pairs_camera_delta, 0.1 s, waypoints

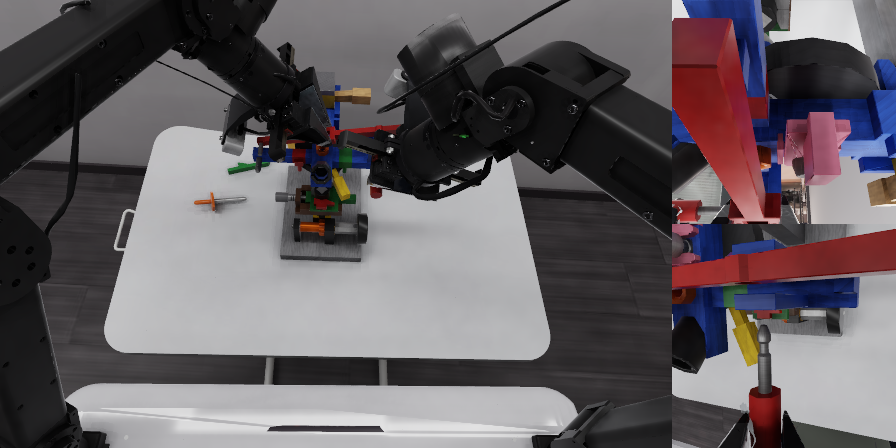R 52 -52 529, -39 17 90, 91 22 35, 14. L -15 -117 560, 58 39 72, 2 -89 46, 21. Camera 700, 3 -48 -88

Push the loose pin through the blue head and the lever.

R: position x=+0 y=+0 z=+0 rotation rx=+0.1 ry=+0.1 rz=+0.0 grip=-14 | L: position x=-3 y=+6 z=+5 rotation rx=-1.0 ry=-1.6 rz=+1.0 grip=-21
